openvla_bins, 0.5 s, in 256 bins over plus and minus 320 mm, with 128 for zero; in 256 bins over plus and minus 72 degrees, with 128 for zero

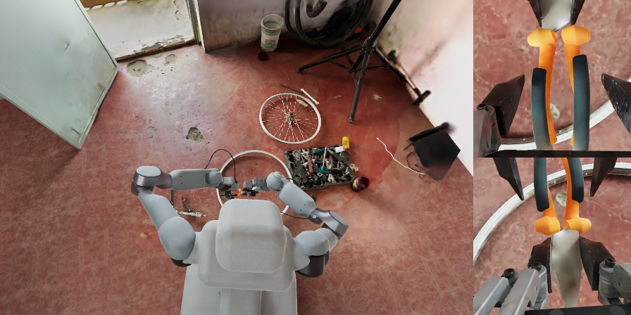R 39 222 1448, -57 32 75, 5 -91 42, 25. L -17 225 1450, 37 40 84, -6 91 -41, 70. Camera 1557, 0 -40 -92

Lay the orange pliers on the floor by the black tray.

128 128 128 128 128 128 0 127 126 125 129 128 128 179
